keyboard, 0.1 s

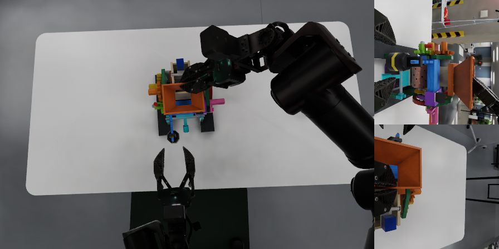R -14 613 209, -71 71 -6, -8 0 100, 4. L -46 730 50, -7 26 96, 100 0 8, 55. Camera 867, -1 99 17, 100 1 0

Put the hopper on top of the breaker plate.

R> a1 w2 x4
